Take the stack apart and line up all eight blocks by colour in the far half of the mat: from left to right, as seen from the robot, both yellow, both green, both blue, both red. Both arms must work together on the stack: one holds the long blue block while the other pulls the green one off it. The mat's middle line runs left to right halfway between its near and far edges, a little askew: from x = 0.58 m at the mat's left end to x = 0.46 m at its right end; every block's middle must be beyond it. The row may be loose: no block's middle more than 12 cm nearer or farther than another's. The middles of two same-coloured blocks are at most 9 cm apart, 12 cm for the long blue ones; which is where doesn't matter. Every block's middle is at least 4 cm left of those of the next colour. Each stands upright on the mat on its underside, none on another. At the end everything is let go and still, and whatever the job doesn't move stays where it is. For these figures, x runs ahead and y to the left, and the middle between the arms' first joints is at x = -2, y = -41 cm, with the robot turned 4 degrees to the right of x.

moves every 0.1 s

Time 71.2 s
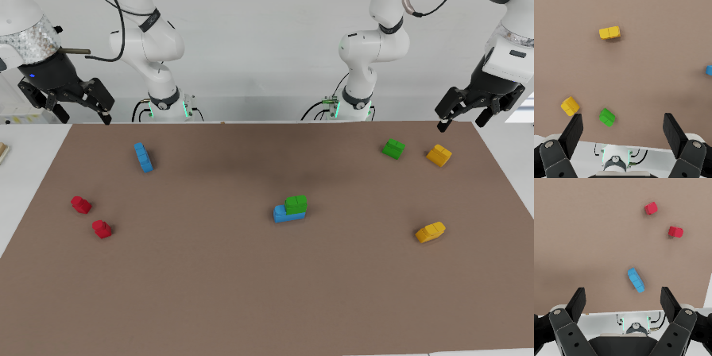C554 R407610365501600506400501505088e398558478 L608611366504600500401504485088e600559485

R511507499497495500474 L488507499500506500478
R522514497494490500474 L476514498500512500478
R532520496491485499475 L465520497501517500479
R536523499489483499492 L459524495500520501500
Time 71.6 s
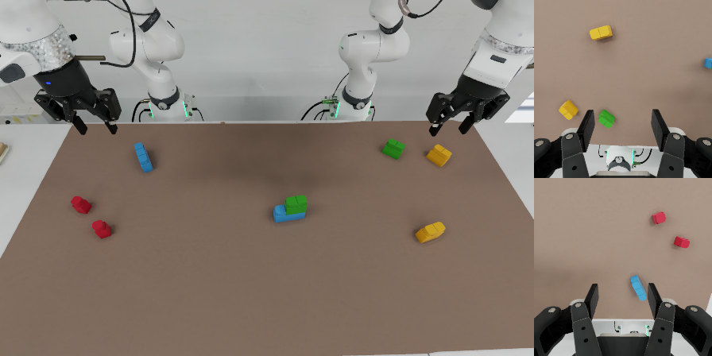C554 R413614362502600501400502497062e399558479 L601615366504600501400504495066e600559485

R535523503489482498500 L459525495500521501500
R534521506488482498500 L460524495500521501500
R533520507488482497500 L461524496500521501500
R534520507488482496500 L461523495499521501500
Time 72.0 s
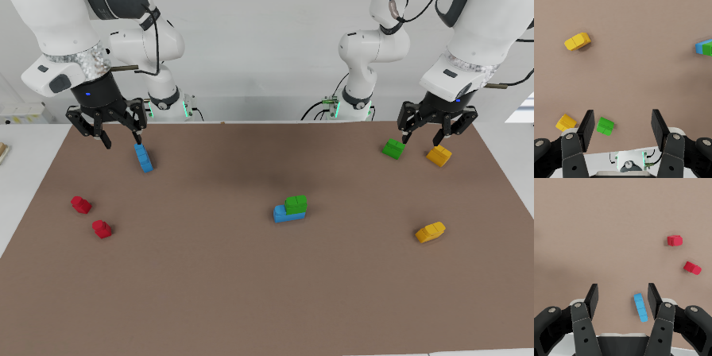C554 R424621360503600491402501479062e400557484 L588622365504600501401503516066e598560483

R535521507489482496500 L461523495499521501500
R536521507489482495500 L460523495499521502500
R536521506489482495500 L460524496500521502500
R536521505489482494500 L460524495500521502500
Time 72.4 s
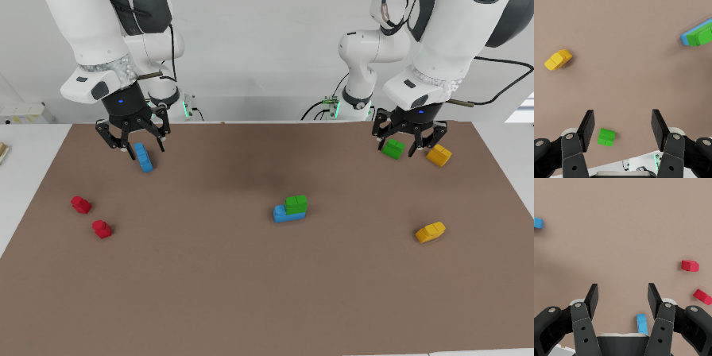C554 R436628359510598482408502461062e400557487 L576628364503600501407503535066e596560482

R535520505489483494500 L460524495500521502500
R535520505489483494500 L459524494500521502500
R535519505490483494500 L459523494500521502500
R535519505490482493500 L459523494499521501500
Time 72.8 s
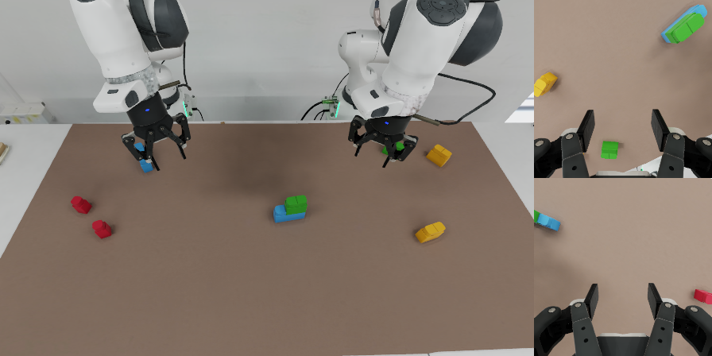C554 R447635358519595475416502446062e401557488 L564635363502600501416501554066e594561478

R535518504490482493500 L460523494499521501500
R535519502490483493500 L460523494499521501500
R535520501491483493500 L462523494499521501500
R535522499491483492500 L463523493499521500500
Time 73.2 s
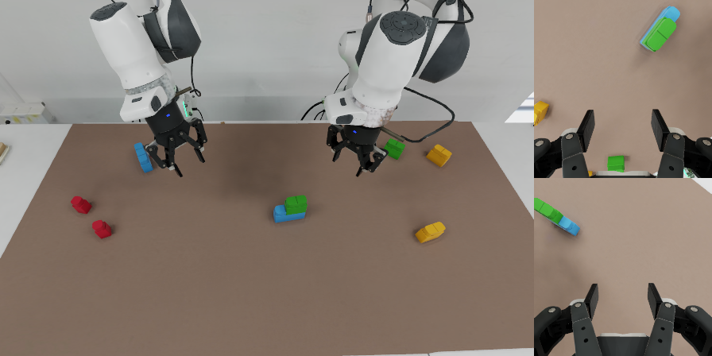C554 R456641359529591471426502433062e401557488 L553642362501600501426500568066e592563475

R535524497492483492500 L463523492499521500500
R534525495492483492500 L463524491499521500500
R533526494492483492500 L464524490499522499500
R532527494492483492500 L464525488498522499500
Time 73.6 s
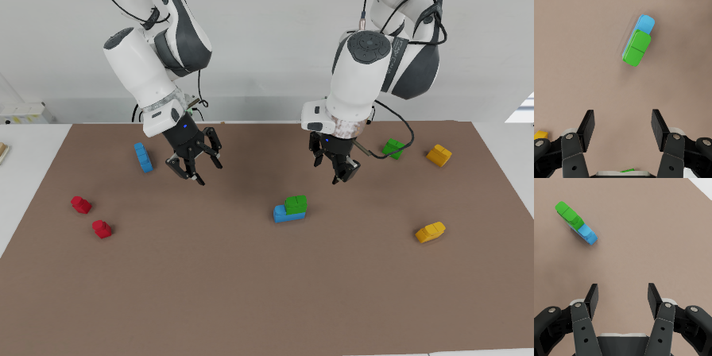C554 R469649358543586472441503419062e403558482 L540650363500600502443499582066e590565470

R530528494493484492500 L465526487498522499500
R529529494493484492500 L465527487498521500500
R520519494495489495500 L476519488498515500500
R518517492495490495500 L480519488498514500500
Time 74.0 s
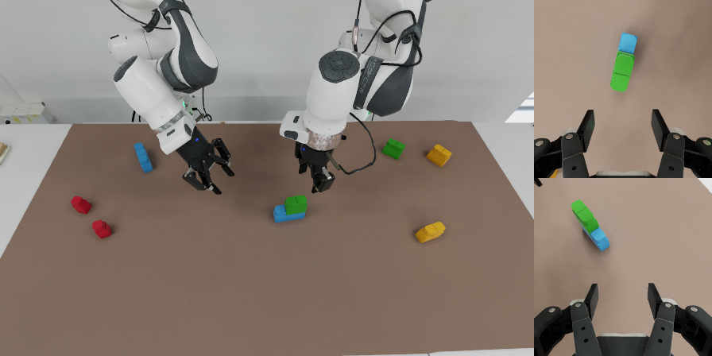C554 R476658359553581475454502411062e406559476 L531658362500600502458498591066e587568465

R517515491495490494500 L484518488498514500500
R517515492495490494500 L484517489498514500500
R513511493496493496500 L488513490498511499500
R511510494498494496500 L490512491498510499500
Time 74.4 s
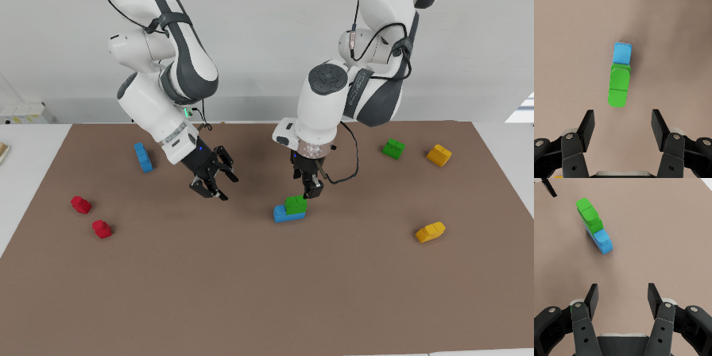C554 R479663358558578477462501407062e408561471 L527664361500600502469498595066e586570462

R510508495498494495500 L493511491498509499500
R510507496498494495500 L494510491498508500500
R508507496498494496500 L495510491498508500500
R506506495499495496500 L495510492498507500500
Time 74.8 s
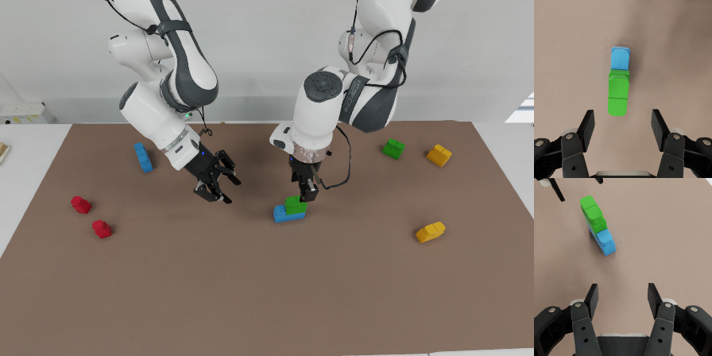C554 R481667358561576479467500405062e409562469 L525667361500600502474498597066e586571460

R506505495499495496500 L496509492498507500500
R505505494499496495500 L496509493498507499500
R504504494499496496500 L496508493498507499500
R503502495499497496500 L497506494498505499500
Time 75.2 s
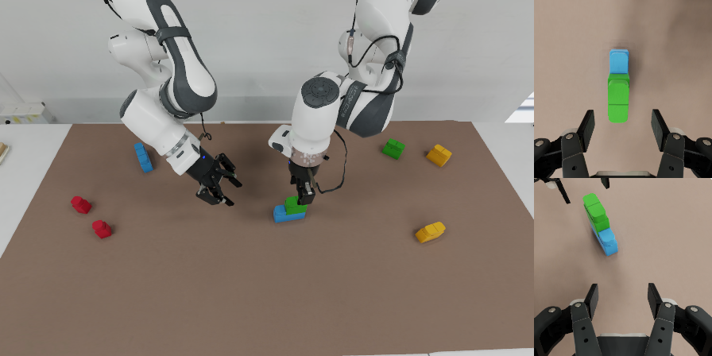C554 R482669358563575481471500404062e410563467 L525670360500600502479498598066e585572459

R503499495499498497500 L497503494498504500500
R503497495499499497500 L498501494498503500500
R503496496499499497500 L499500494498503500500
R503496496499499497500 L499500494498503500500
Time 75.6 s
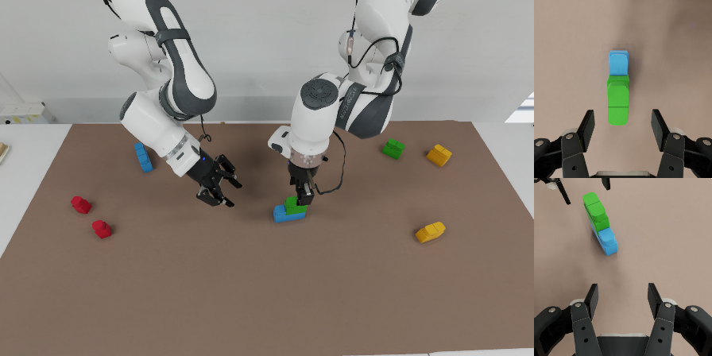C554 R482670357564575481471500404062e410563466 L524671360500600502479498598066e585572458

R503496496 L499500494498503500500
R502497496 L499500495
R502498497 L499500496
L500500497
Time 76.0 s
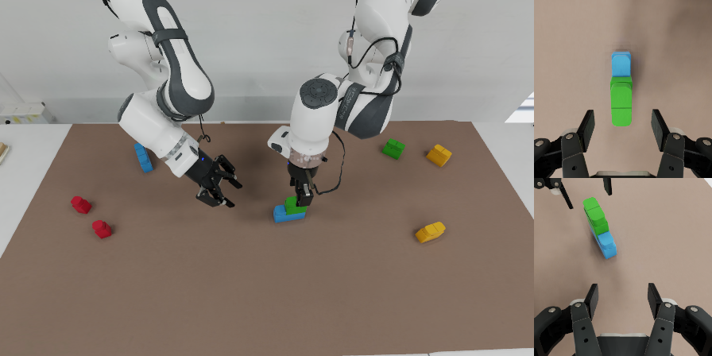C554 R483669356565573481472500404062e410563465 L524671359500600500482500598066e585572458

L500500498
hold
hold
hold
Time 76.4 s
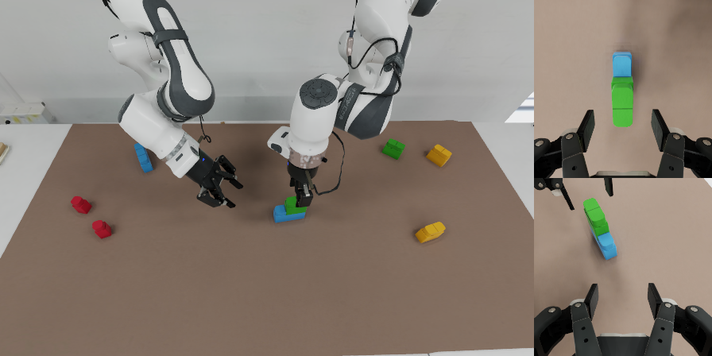C554 R483669356566573481472500404062e410564465 L524671359500600500482500598066e585573458

hold
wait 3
L501515501
L501529501
L500538501
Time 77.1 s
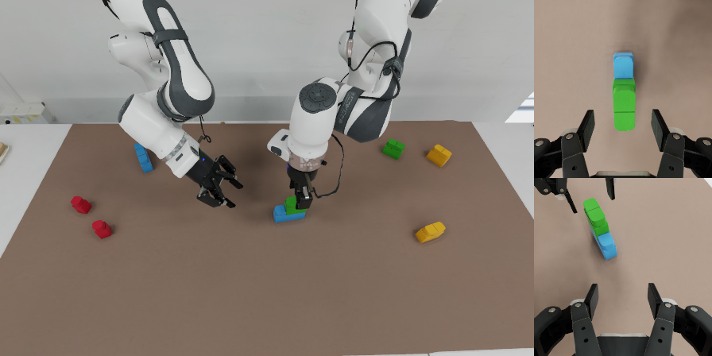C554 R483669356566573481472500404062e410564465 L524672358500600500482500598066e585573457

L501542502
L502536503
L503528503
L503516504499498499460
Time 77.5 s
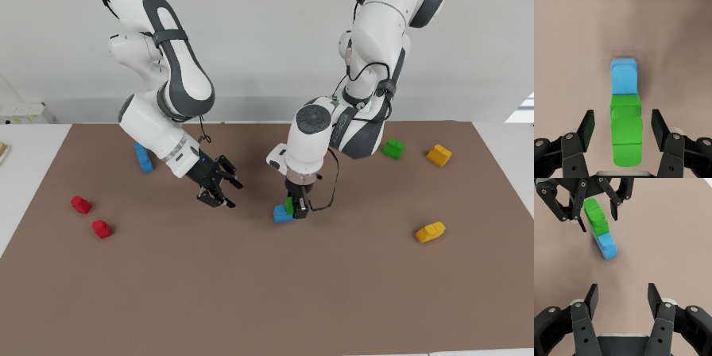C554 R483669356566573481472500404062e410564465 L523685358499600501484499599065e584577453

L504507504499498499460
L504502504499497499460
L504500504499497499460
L504500504499497499469
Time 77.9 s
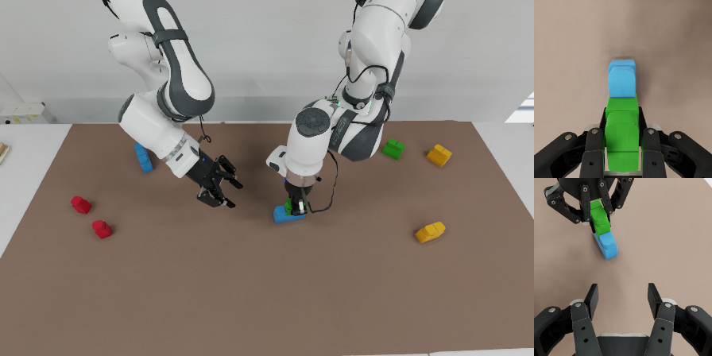C554 R483669356566573481472500404062e410564465 L523686358499600501484499599031e584577452

L504500504499497499469
L504500504499497499469
L504500505
L504500505
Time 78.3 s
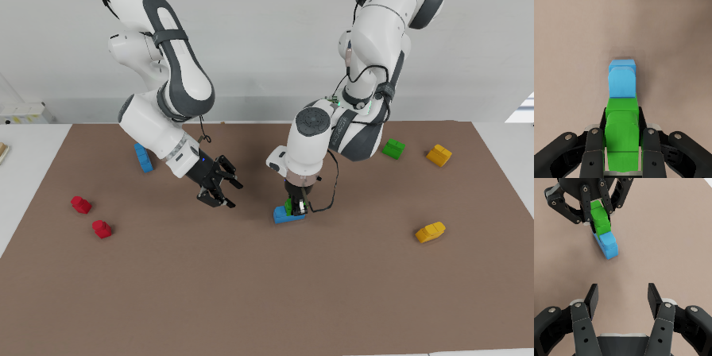C554 R483669356566573481472500404062e410564465 L523686358499600501482499598031e584577452

L504500505
L504500505
L502485503
L501471502
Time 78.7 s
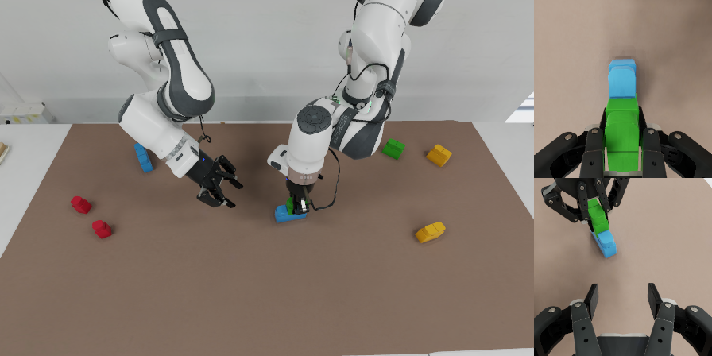C554 R483669356566573481472500404062e410564465 L524685358500600500481500598031e584576454

L496460498500507499490
L493453495501514499490
L486459488501520500490
L480469481502524500490
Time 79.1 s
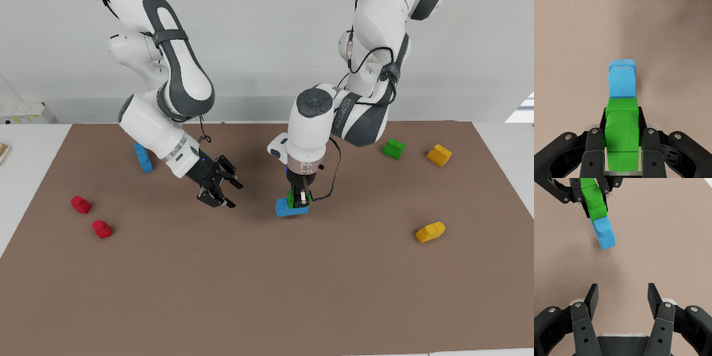C554 R483669356566573481472500404062e410564465 L524675358501600498491502600031e585574456

R508510498 L476483475502525501490
R517520495 L472494471503526501490
R526531493 L472508470503526501490
R534539490 L473518470503526501490
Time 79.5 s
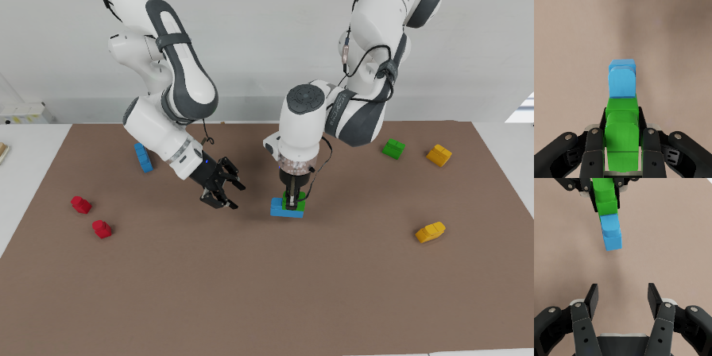C554 R485671357566573481472500404062e411564464 L520671353502600497512503599031e583577453

R538543486 L478526477504519502490
R539543484 L484530483504512502490
R537540483 L489524488503507502490
R534535483 L491516489502505502490
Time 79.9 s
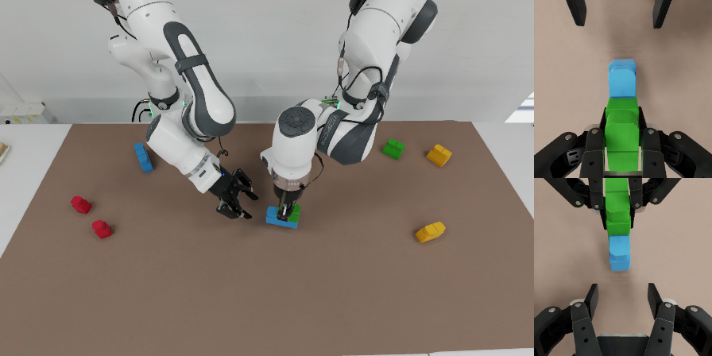C554 R495683355565574482472501404062e417570455 L517681350502600500524500597031e581583447

R529529485 L490509490501504502490
R522519488 L491503490501504503490
R519516490 L490500490500504503490
R517513491 L491500490500504503490
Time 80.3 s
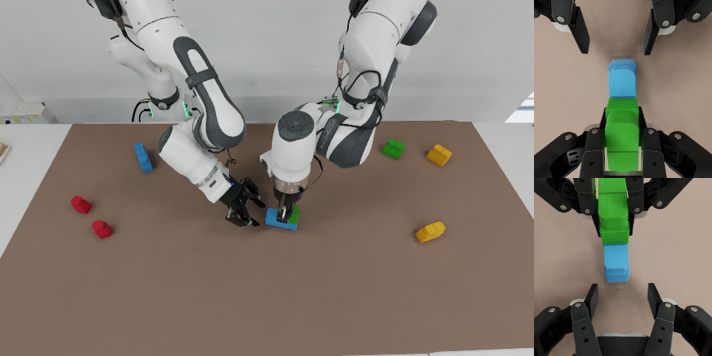C554 R499689352565574482472501404062e420575450 L517682350502600500525500597031e581584446

R517513492 L491500490501504503490
R516514493 L492500491501504502490
R516514494 L492500491501504502490
R515514494 L492500491501503502490
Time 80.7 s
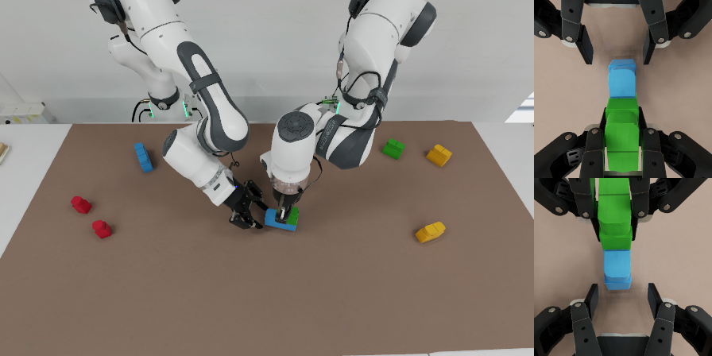C554 R502691352565573482472501404062e421577448 L516683349501600499527500596031e581585445

R515514494 L494500493
R514513494 L496499495
R512511494 L499498499
R511509495 L501497501
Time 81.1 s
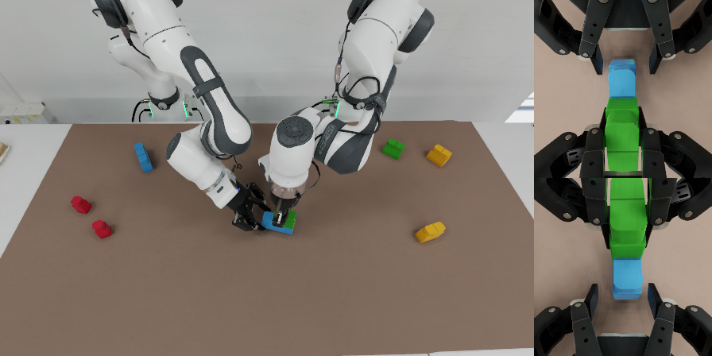C554 R503693351565573482472501404062e422578447 L514683347500600500528500596031e580587443

R509507496 L502497502
R508506496 L502498502
R508506497 L502499502
R508506497 L502499502
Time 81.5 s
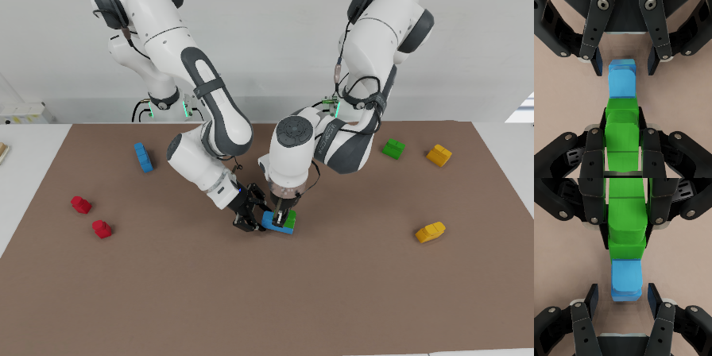C554 R504693351565573481472501404062e422579446 L514683347500600500528500596031e580587443

R507506497 L502499502
R505505498 L502499502
R503503498 L502499502
L502499502
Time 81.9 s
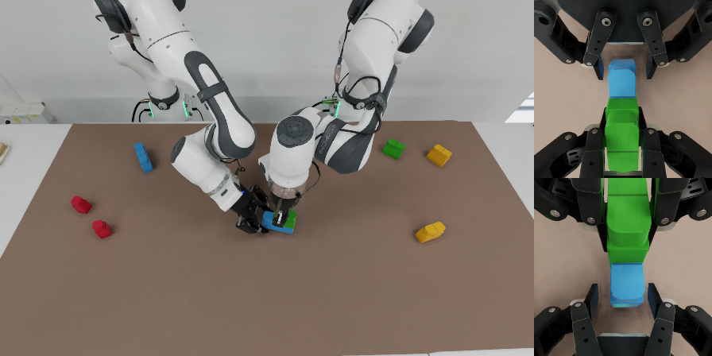C554 R506695350565573481472500404062e423580445 L514683347500600500528500596031e580587443

L502499502
R499498500 L501499502
R499498501 L501500502
R499498501 L501500502
R498498502 L501500502
R498498502 L501499502
R498498502 L501499502
R498498502 L501499501
R498498502
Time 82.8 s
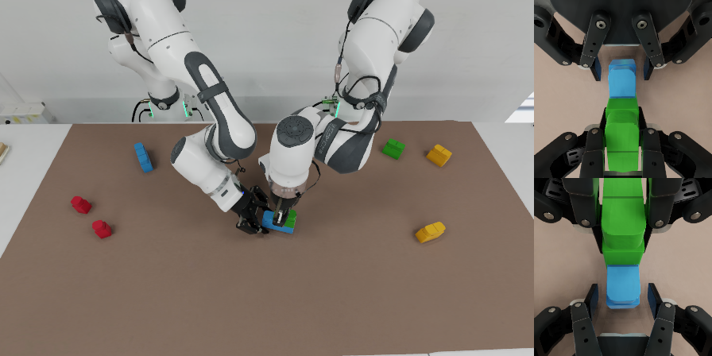C554 R506695350566573481472500404062e424581445 L514683347500600501528499596031e580587444

R498498502
R498499502
R498499502
R498500502
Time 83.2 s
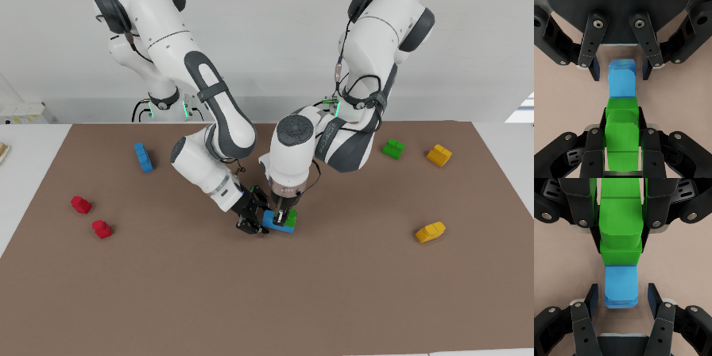C554 R506695349566573481472500404062e423580445 L514682348500600501528499596031e580586444

R498500502
R498500502
R499500501
hold
hold
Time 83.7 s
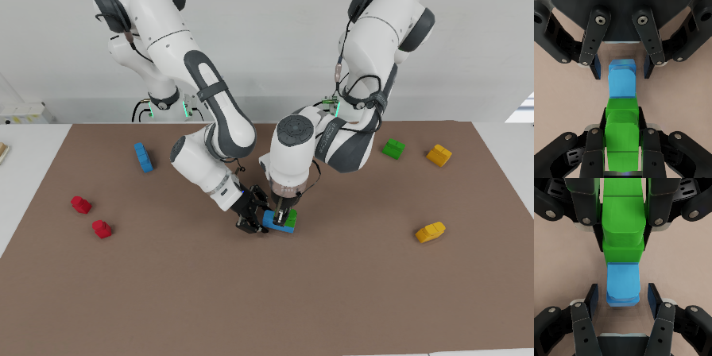C554 R506695350565573481472500404062e423580445 L514682348501600501528499596031e580586444

hold
R501500500500499500500 L500505499
R503500501500497500500 L500510499
R504500501500497500460 L500511499
R504500501500497500460 L499511498
R504500501500497500460 L499508497
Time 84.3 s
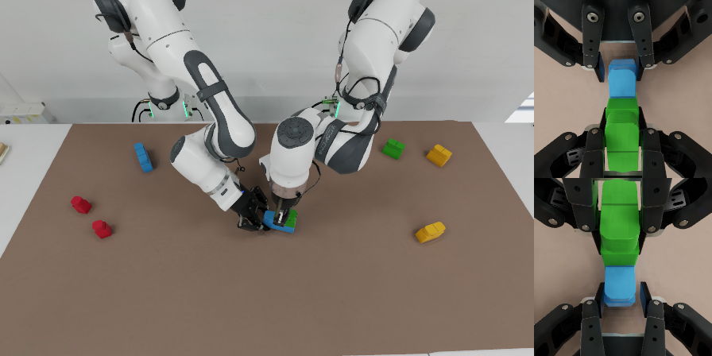C554 R506695350566573481473500404044e423580445 L515684348501600501528499596031e580586444

R504500500500497500460 L498506496
R503503499500498500469 L498497497
R503506499500498500469 L498489497
R503509499500498500469 L498479497
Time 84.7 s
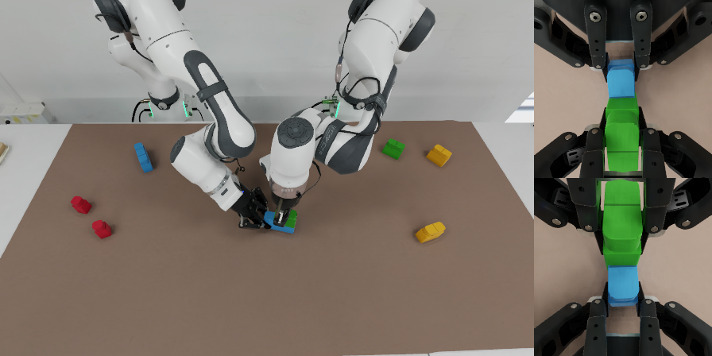C554 R506695350566573482473500404031e423580445 L515684348501600501528499596031e581586444

R503512500 L498469497
R503514500 L498459498
R503516500 L498452498
R503514499 L498454499
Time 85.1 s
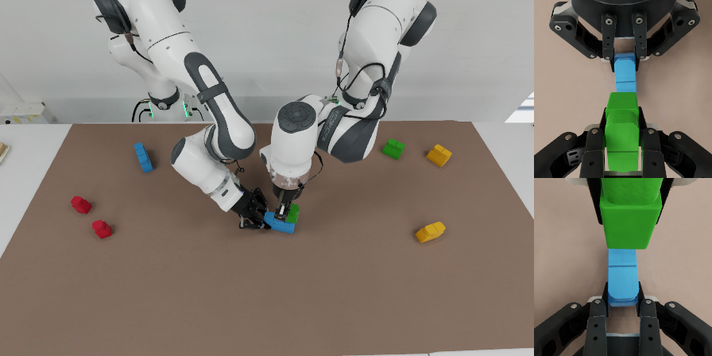C554 R506696351566573482475500403031e423581445 L515675347501600499528501596031e581584446

R503510498 L497460500
R503508498 L504472502502491502490
R503508498 L511481503503483502490
R503508498 L519490504503476503490
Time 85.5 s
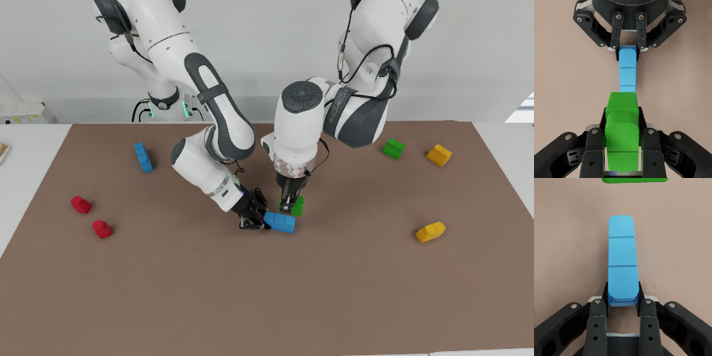C554 R506696351566573483475499403031e423581444 L518664347502600497520502598031e582581449

R503508498 L524494506503473503490
R503506498 L527498509503471503490
R502504498 L527498510502470502490
R501502499 L526498510502470503490
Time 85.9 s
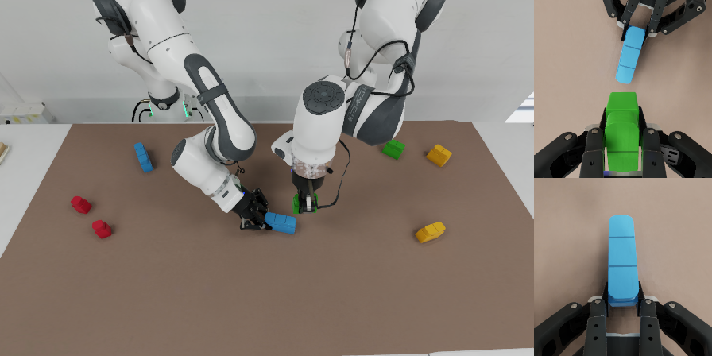C554 R507696350566573483475500403031e423581444 L527664347503600499493501600031e585578451

R501501500 L525498509501470503490
L525499509500470503490
L525499508500470503490
L524499508500470503490
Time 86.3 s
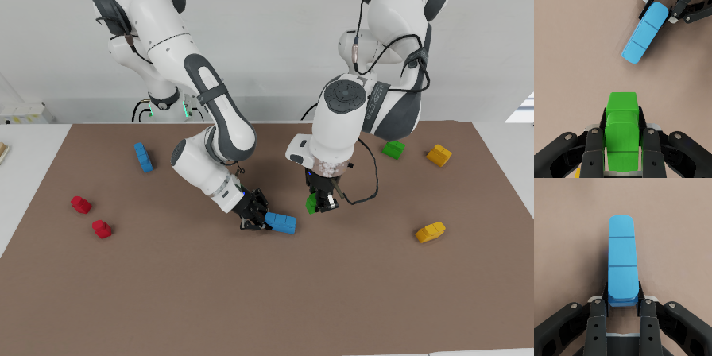C554 R507696350566573483475500403031e423581444 L536664348503600500468501595031e587575454

L524499508500470503490
L523499507500470504490
L523499507500470504490
L523499507500470504490
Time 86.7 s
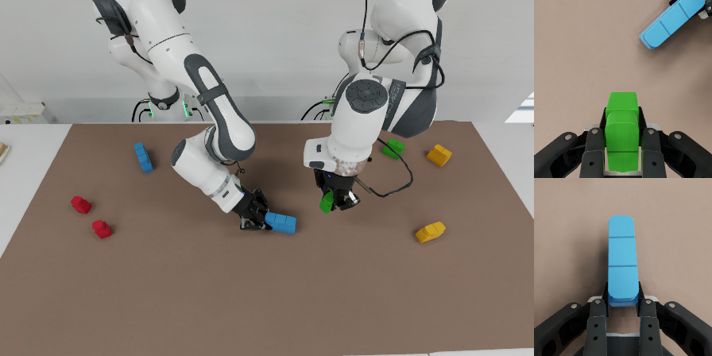C554 R507696350566573483475500403031e423581444 L545664349503600500443502582031e589572458

L523499507500470503490
L522500507500470503490
L522502506499470503490
L520506505499470504490
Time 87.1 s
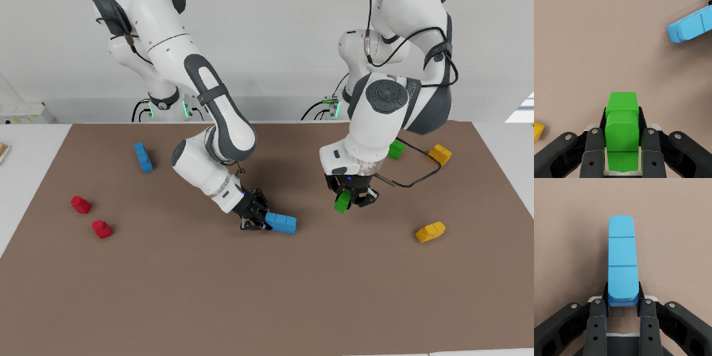C554 R507696350566573483475500403031e423581444 L556665350504600500420503559031e591570461

L519509505499470504490
L516514505500470504490
L513518505500470504490
L506521503499472504490
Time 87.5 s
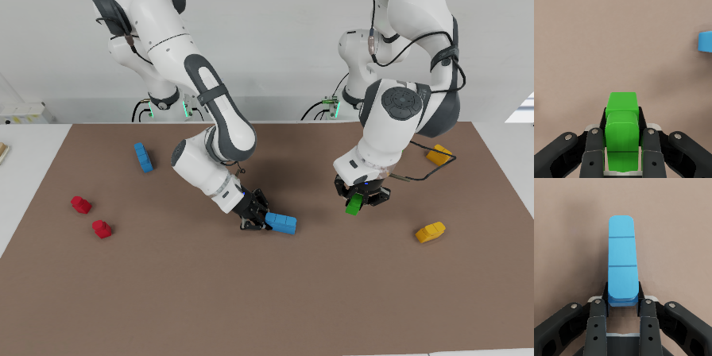C554 R507696350566573483475500403031e423581444 L563669351503600501406503534031e593569462

L501520502499475503490
L497518502499478503490
L494511500500485503490
L492509499500487503490
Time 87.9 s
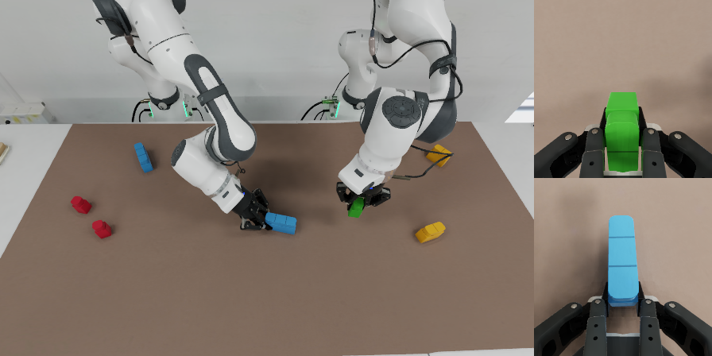C554 R507696350566573483475500403031e423581444 L565675353503600501401503516031e593569462

L491508497500488503490
L490509496499488503490
L490511496499489503490
L490513496500489503490
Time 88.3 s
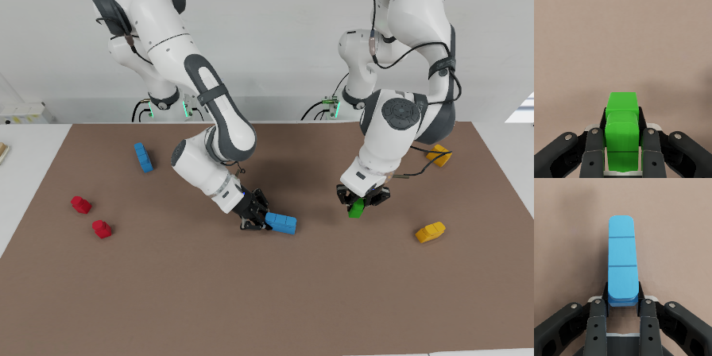C554 R507696350566573483475500403031e423581444 L566676353503600500400503507031e593569462

L490513496500489503490
L489510495500491503490
L488508494500494503490
L487506493500495503490
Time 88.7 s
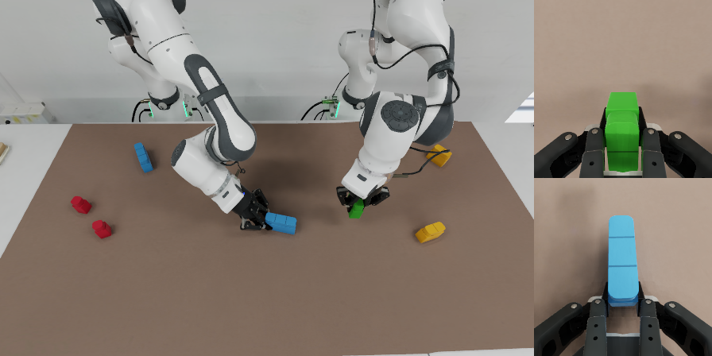C554 R507696350566573483475500403031e423581444 L566678354503600500400503501031e593569462

L487505493500496503490
L488505493500497503490
L488505493500497503490
L490505493500498502490
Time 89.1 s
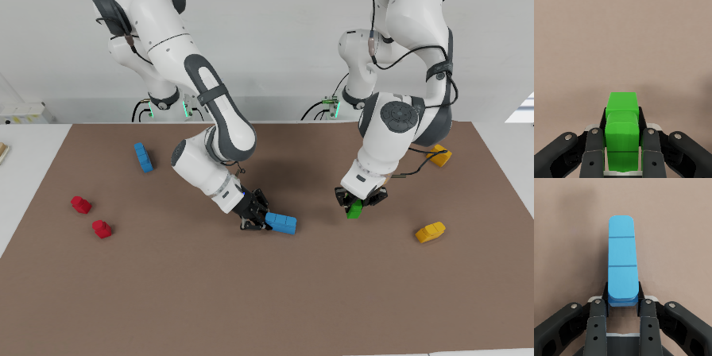C554 R507696350566573483475500403031e423581444 L564679353501600500400501499031e593569462

L493504493
L496501494
L498499495
L500498497
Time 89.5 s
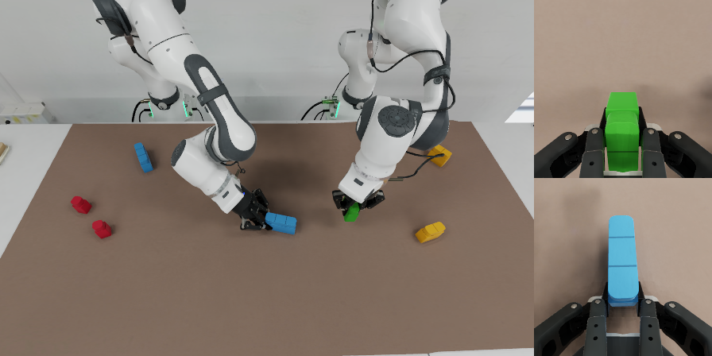C554 R507696350566573483475500403031e423581444 L563680352500600500400500498031e592570460

L500498500
L501499502
L501499503
L501499503
L501499503
L501499503
L501499503
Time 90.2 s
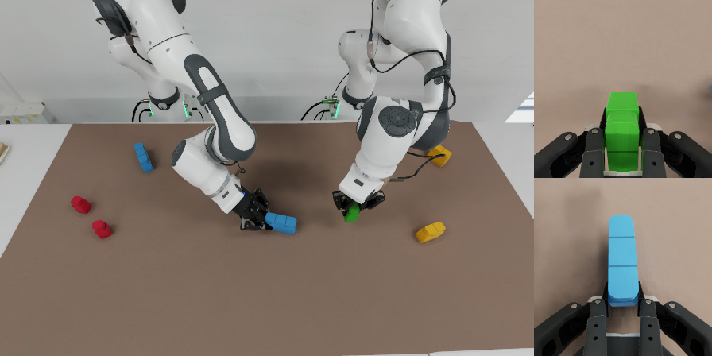C554 R507696350566573483475500403031e423581444 L563680351500600500400500498031e592570460

L501499502
hold
hold
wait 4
R499500500500499501535 L500513499
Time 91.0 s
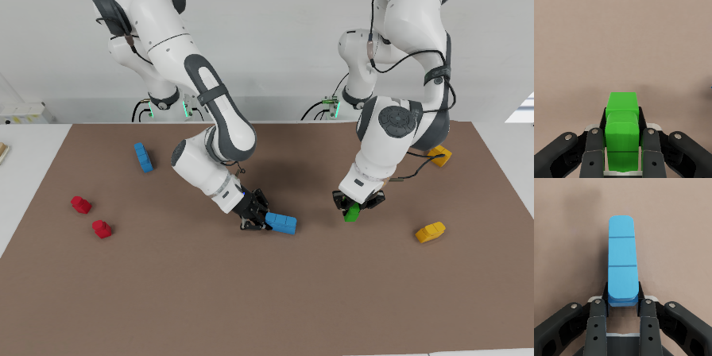C554 R507696350566573483475500403031e423581444 L563680352500600500400500498031e592570459

R498499501500499501535 L500526498
R499499500500499501535 L500535497
R499498499500500501526 L500542495
R499494498499500500513 L500537494
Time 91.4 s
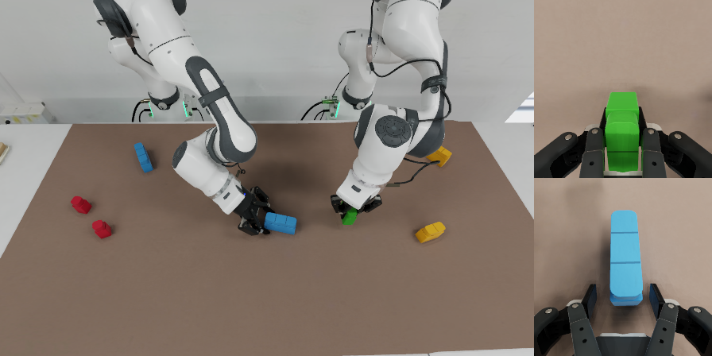C554 R507698351566573484475501403066e424582443 L563686352500600502400500498031e592572457

R498492497 L501530494
R490484499 L501521495
R483476501 L502516496
R474465504 L502513496
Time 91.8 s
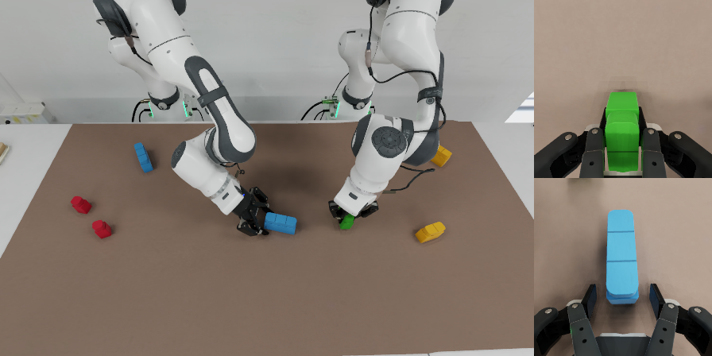C554 R506697350566573484475501403066e423581444 L563692352500600503400500498031e591574454

R467455509 L502513496
R469459512 L502513496
R471454516501502502500 L502512497498500500535
R473452519501504505500 L502512497498500500535
